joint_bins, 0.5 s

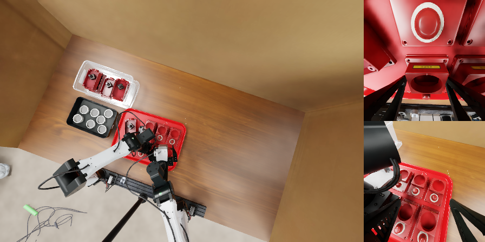R joints 42 69 36 -9 17 13, 280 -57 133, 70 27 -66, 36 -93 0, 92. L joints -33 107 66 -57 4 -35, 233 75 29, -16 1 -99, 3 -100 -1, 74. Camera 365 -132 944, 10 4 -99, 34 -94 0

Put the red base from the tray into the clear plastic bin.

128 128 128 128 128 128 255 128 118 139 117 128 128 203
